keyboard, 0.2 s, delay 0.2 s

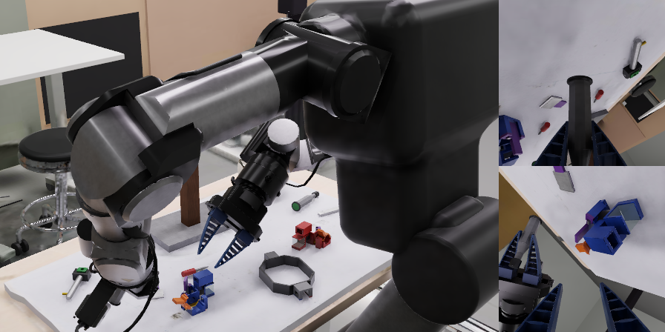R -73 666 1116, -54 53 -66, 75 66 -8, 38. L -224 682 1058, -17 72 67, -85 -46 27, 20. Camera 768, 0 40 92, 100 0 0

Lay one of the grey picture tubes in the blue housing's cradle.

L> d10 s5 k2 e5 j6 x20
